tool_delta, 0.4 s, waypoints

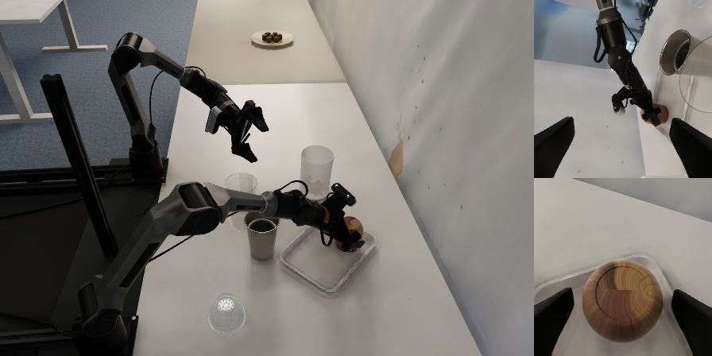R 219 791 754, 64 69 34, 48 -1 -88, 99. L -22 611 891, 57 21 -79, -28 96 5, 98. Camera 851, 0 63 77, 100 -1 0

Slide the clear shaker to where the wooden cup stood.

R497503500500497500501 L522507490500501457502
